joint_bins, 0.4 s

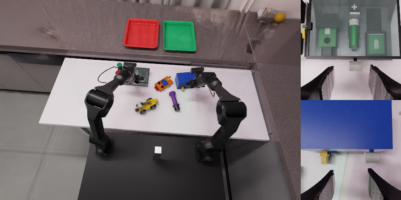R joints 6 102 -66 2 35 -6, 408 -240 112, 41 8 -91, 19 -98 0, 41. L joints -20 105 -72 10 34 -25, 416 165 111, 44 -3 -90, -4 -100 1, 44. Camera -179 37 995, 46 0 -89, 5 -100 2

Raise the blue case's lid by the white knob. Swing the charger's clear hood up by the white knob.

112 135 131 147 114 96 102 123 136 132 136 118 115 111
